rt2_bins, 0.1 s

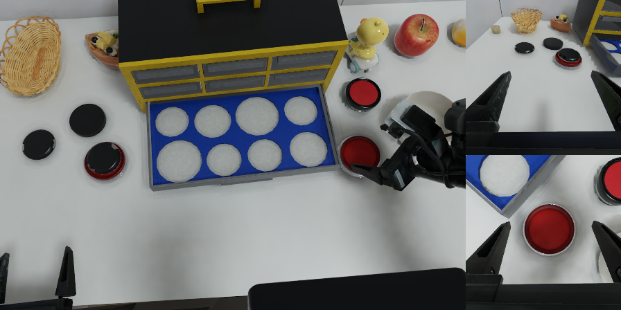R 284 -210 62, 51 49 -71, 69 -72 1, 92. L 130 339 99, 99 1 -13, 2 -100 9, 92. Camera 74 50 656, 34 -2 -94, -7 -100 0

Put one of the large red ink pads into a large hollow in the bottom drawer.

0 128 128 118 128 128 128 0 128 128 128 128 128 128 0
